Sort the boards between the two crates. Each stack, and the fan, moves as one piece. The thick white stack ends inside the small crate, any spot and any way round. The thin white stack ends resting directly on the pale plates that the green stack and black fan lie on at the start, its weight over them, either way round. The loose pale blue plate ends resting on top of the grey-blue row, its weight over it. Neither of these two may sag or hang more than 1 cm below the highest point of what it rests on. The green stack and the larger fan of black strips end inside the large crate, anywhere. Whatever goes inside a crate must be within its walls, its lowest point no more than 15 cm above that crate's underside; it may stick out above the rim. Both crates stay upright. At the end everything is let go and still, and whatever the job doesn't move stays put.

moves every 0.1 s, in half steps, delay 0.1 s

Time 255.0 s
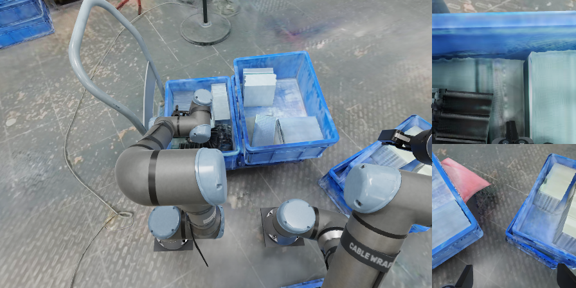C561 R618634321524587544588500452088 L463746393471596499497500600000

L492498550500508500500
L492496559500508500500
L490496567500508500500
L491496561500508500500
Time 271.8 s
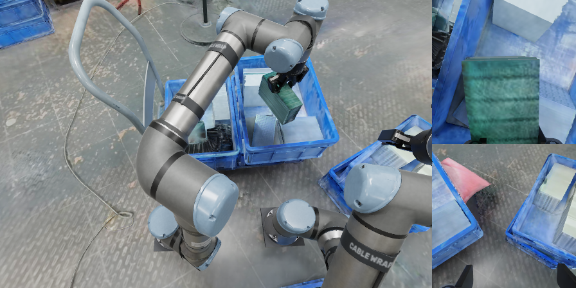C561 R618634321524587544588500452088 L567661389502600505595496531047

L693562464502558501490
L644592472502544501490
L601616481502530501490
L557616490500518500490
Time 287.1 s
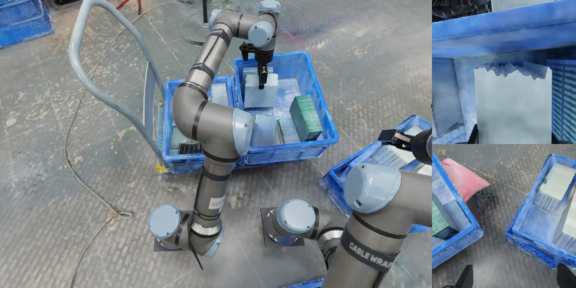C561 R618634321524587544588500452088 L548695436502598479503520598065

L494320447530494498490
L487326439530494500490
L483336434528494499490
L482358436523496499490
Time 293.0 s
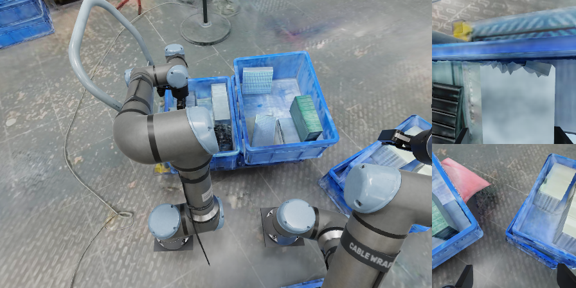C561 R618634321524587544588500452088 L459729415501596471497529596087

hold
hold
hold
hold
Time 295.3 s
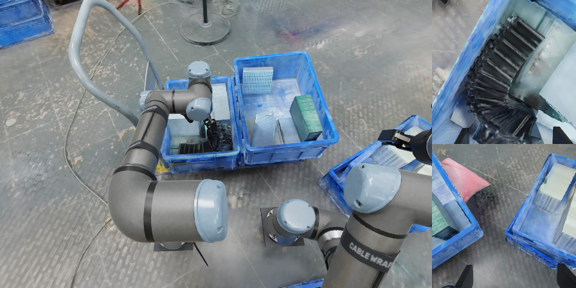C561 R618634321524587544588500452088 L489717388501600497438503578087

L534502461508478502500
L519502476505488503500
L509502487502494501500
L505502491
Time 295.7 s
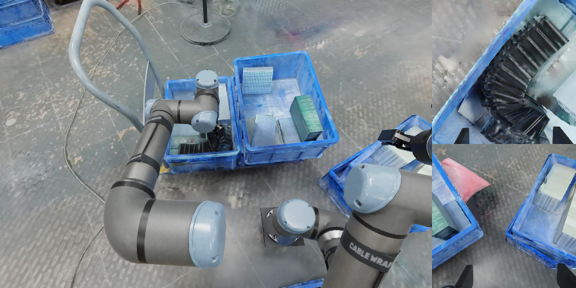C561 R618634321524587544588500452088 L492717385500600500432500574087

L503502495
L502502496
L499500497
hold
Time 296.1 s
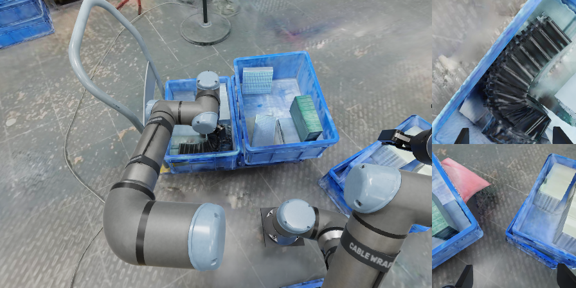C561 R618634321524587544588500452088 L492718384500600499432501574087

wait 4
L496518503
L494534503
L487566507
L483594511
L483608511
L484612509
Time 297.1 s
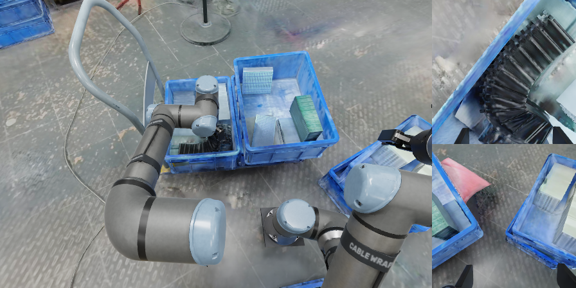C561 R618634321524587544588500452088 L491726385500600500432500574087

L490602506
L494590503
L497576501
L500564500
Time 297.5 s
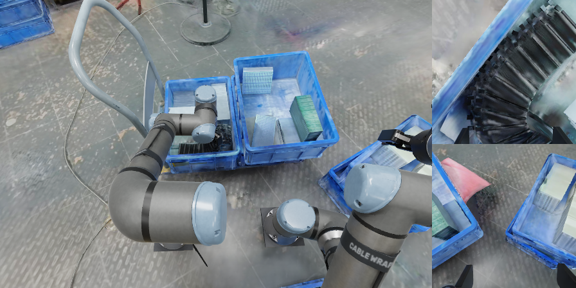C561 R618634321524587544588500452088 L490738386500600500432500574087

L500556500
L500550500
L500548500
L502548501
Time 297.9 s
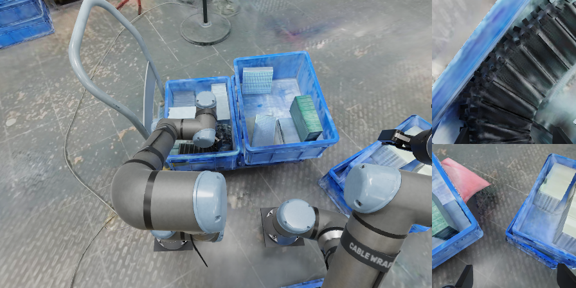C561 R618634321524587544588500452088 L490745386500600500432500574087

L502546501
L502546501
L503544499
L503540499
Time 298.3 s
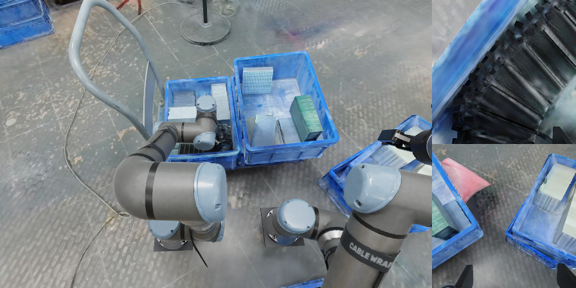C561 R618634321524587544588500452088 L490750386500600500432500573087

L501530498500500500460
L503520499500500500460
L503510499500500500460
L502504501
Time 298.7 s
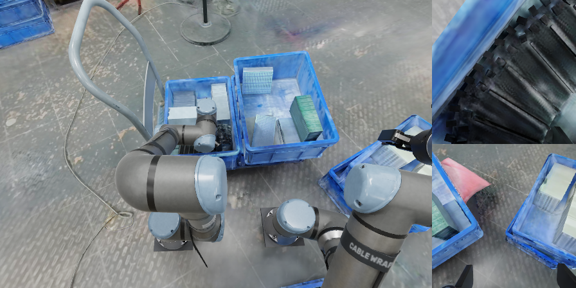C561 R618634321524587544588500452088 L490753386500600500432500573073

L502502501500500500460
L502500501500500500460
L502484501500500500460
L502468501500500500460
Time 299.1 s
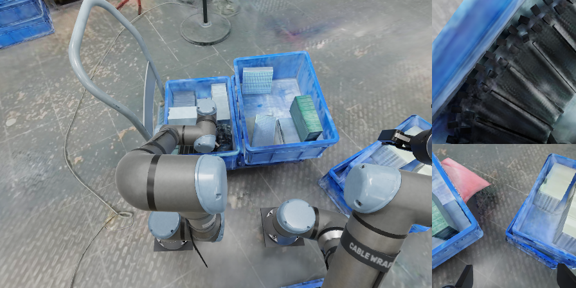C561 R618634321524587544588500452088 L490753386500600500432501573062

L502442501500500500460
L502420501
L502384501
L502356501
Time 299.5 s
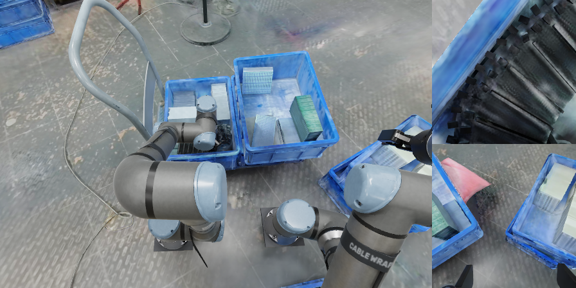C561 R618634321524587544588500452088 L490746386500600499432501573062

L502332505
L502316510
L505320516
L505330521
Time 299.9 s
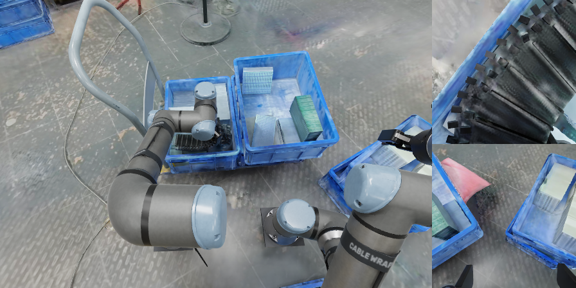C561 R618634321524587544588500452088 L490723387500600499432501573062

L506354523
L506374523
L505404521
L505428516
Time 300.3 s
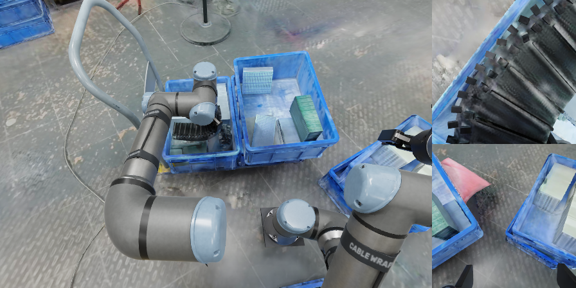C561 R618634321524587544588500452088 L490709389500600499432501573062

L503452511
L503470508
L502484505
L503492504
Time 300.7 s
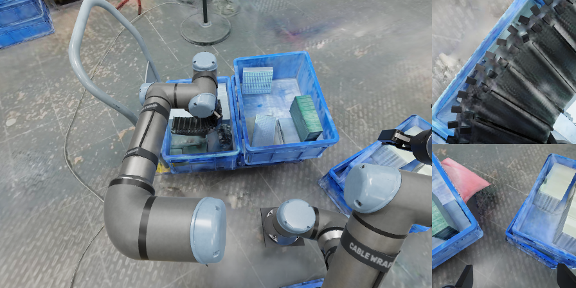C561 R618634321524587544588500452088 L490704391500600499432501573062

L501496503
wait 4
L504480505
L506462510
L513418523
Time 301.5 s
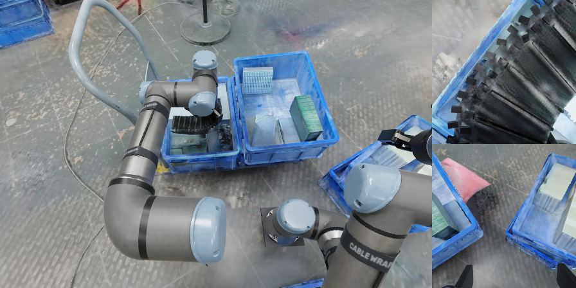C561 R618634321524587544588500452088 L491702391500600500432500573062

L519380533
L546354549
L571340562501502498490
L615366574503506499490
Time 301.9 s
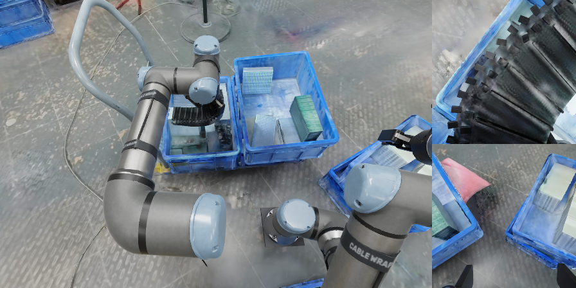C561 R618634321524587544588500452088 L496685397500600500432500574062

L649396581504508497490
L679434585504512497490
L697462586504512497490
L707480587503514495490
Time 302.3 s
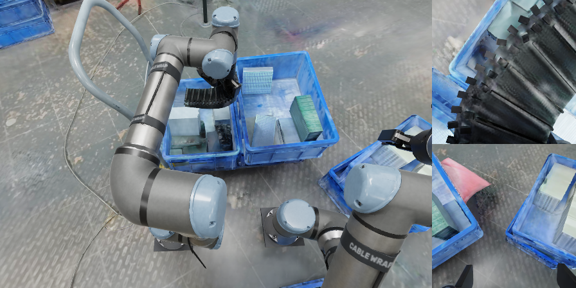C561 R618634321524587544588500452088 L512676406501600501435500576062

L712490587503514495490
L715494586503514495490
L715496586503514495490
L715500586504514497490
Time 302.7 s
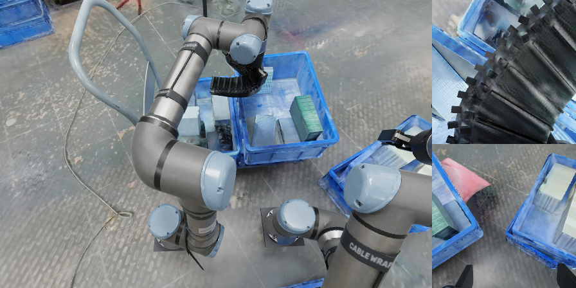C561 R618634321524587544588500452088 L537674417503600502440500580062

L715500586504514497490
L706528586504512497490
L698552587504512497490
L660604578502510496490
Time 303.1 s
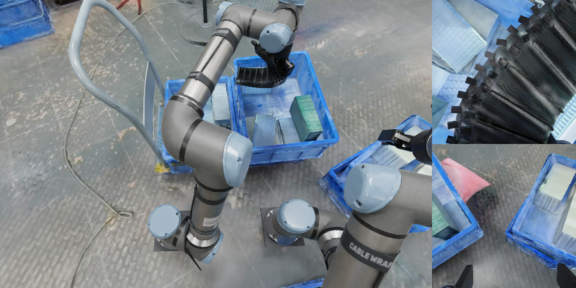C561 R618634321524587544588500452088 L563675428504600504444499583062

L626646569501506498490
L585678554
L556698539
L533698524
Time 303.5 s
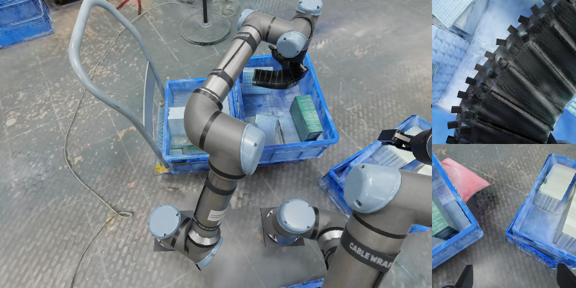C561 R618634321524587544588500452088 L578695436505600504446499584062

L518690514
L508664506
L502640501
L501610498
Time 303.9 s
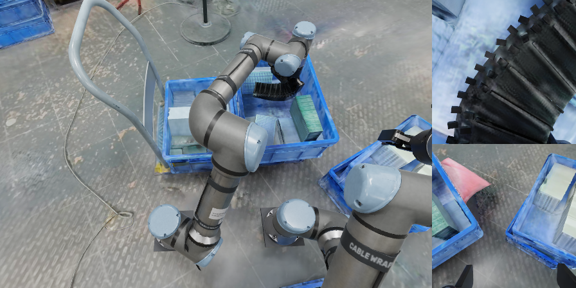C561 R618634321524587544588500452088 L579716438505600504446499584062

L499588497
L499568497
L498556499
L498538499500500500521
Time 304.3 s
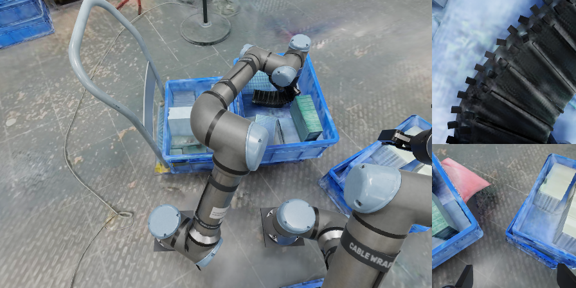C561 R618634321524587544588500452088 L579724438505600504446499584062

L500526500500500500521
L500516500500500500521
L500508500500500500521
L498506499500500500521
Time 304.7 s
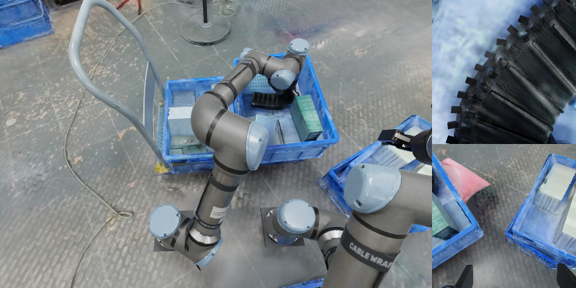C561 R618634321524587544588500452088 L579726438505600504446499584075

L499504497500500500508
L499504497
hold
hold
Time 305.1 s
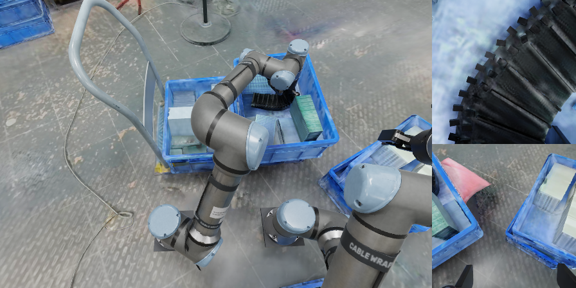C561 R618634321524587544588500452088 L579727437505600504446499584083

hold
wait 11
L500482500
L500464500
L500420500
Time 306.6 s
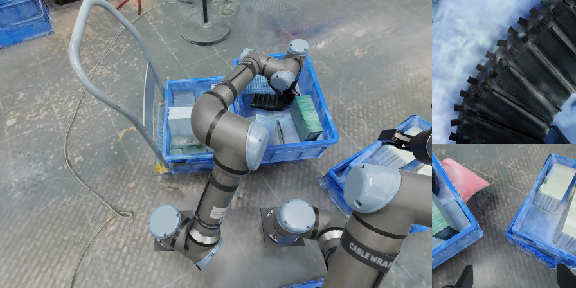C561 R618634321524587544588500452088 L579725437505600504446499584083

L497384501
L485348512500500500487
L469324524500500500487
L446314542504508502471
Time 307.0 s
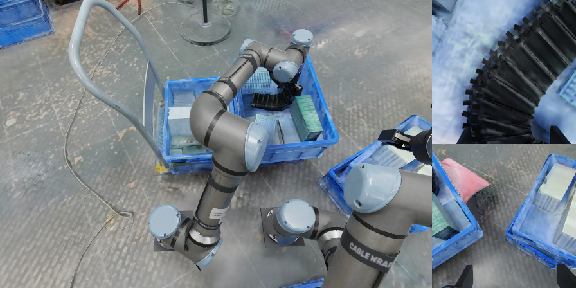C561 R618634321524587544588500452088 L578709439505600504446499584080

L426312554505516503471
L410340563510540507476
L398368568516562513484
L401404563518572514490
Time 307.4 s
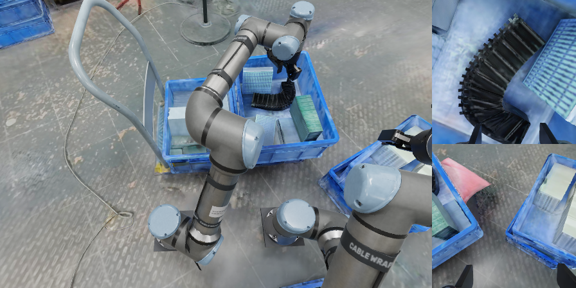C561 R618634321524587544588500452088 L569689446504600508459495591054

L406432559518576517500
L419452550518570514500
L432466543516562513500
L446478533512548511500
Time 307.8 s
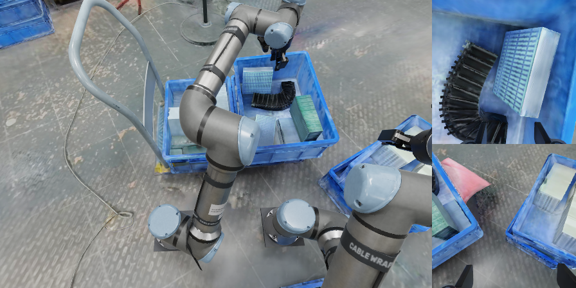C561 R618634321524587544588500452088 L559681452501599514488486598054

L460486524510536507500
L474492516506522506500
L484496509503514504500
L490500506502506501500
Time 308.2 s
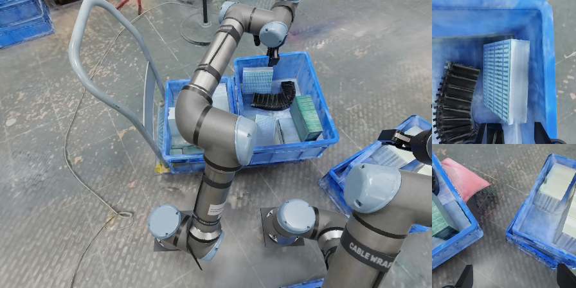C561 R618634321524587544588500452088 L556680454500598517500483598054

L494500503
L494502503
L496502503
L496502503
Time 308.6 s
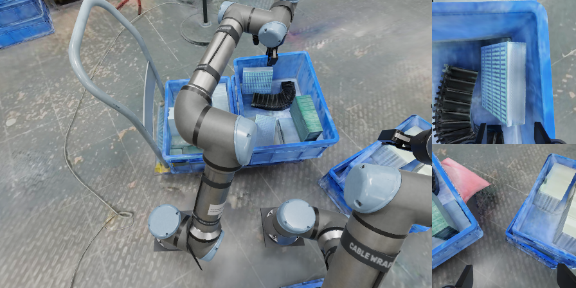C561 R618634321524587544588500452088 L555680454501598518501482598054

hold
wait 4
L494518499502500501500
L485536499506500501500
L471564498511502501500
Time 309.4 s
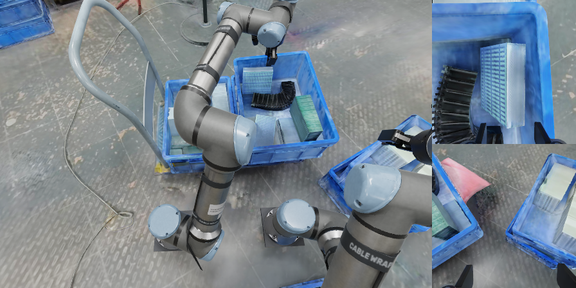C561 R618634321524587544588500452088 L554682455501598518501482598054

L459586496515502501500
L458590498516502499500
L461588497515502501500
L469578499512500499500
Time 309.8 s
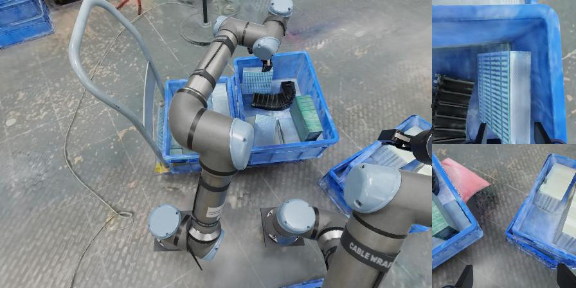C561 R618634321524587544588500452088 L550692454501597524501476597054

L478566502509500500500
L486554504
L493546505
L495532504
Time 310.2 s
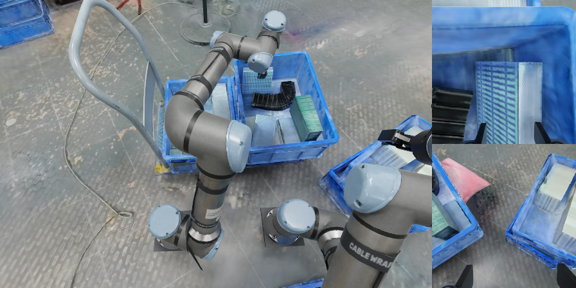C561 R618634321524587544588500452088 L548699455501596527501473596054

L498520504
L499514502
L499510502
L499508502
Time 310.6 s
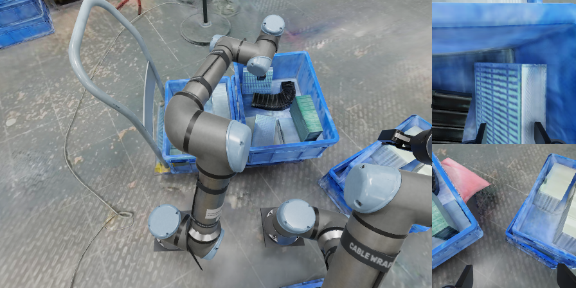C561 R618634321524587544588500452088 L547700455501596528501472596054

L499506502
L499506502
L500504500
hold
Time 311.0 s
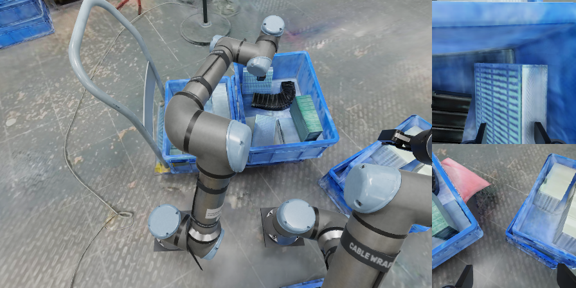C561 R618634321524587544588500452088 L547701455501596528501472596054

hold
hold
hold
hold
L500500500
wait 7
L500512500
L500512500
L500512500
L500512500
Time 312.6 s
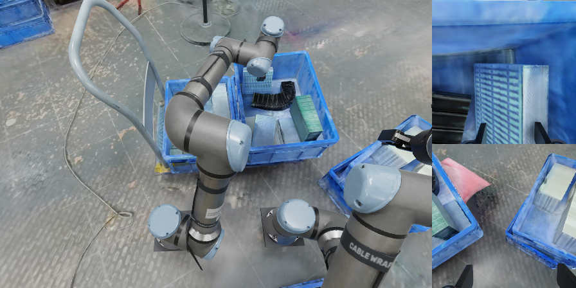C561 R618634321524587544588500452088 L547702455501596528501472596054

L499510493
L499508488
L499508486
L500506482
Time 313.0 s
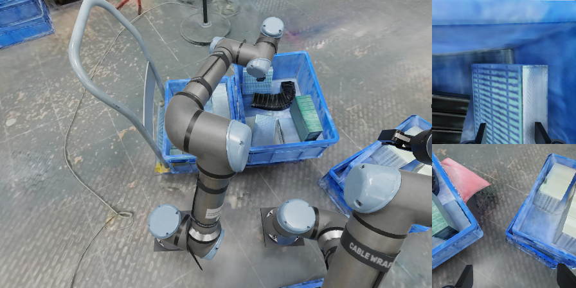C561 R618634321524587544588500452088 L547702455501596529501471596054

L499506484
L499506484
L499506484
L499506484
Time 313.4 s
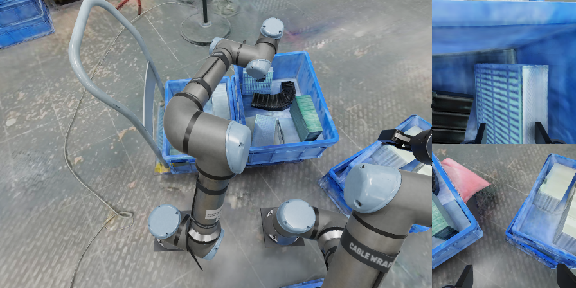C561 R618634321524587544588500452088 L547702454501596528501471596054

L499506484
L500506487
L500506487
L500506487
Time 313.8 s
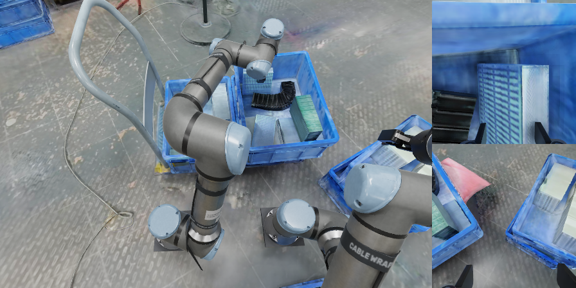C561 R618634321524587544588500452088 L547702453501596528501472596054

L500506487
L500506487
L500506487
L500506487
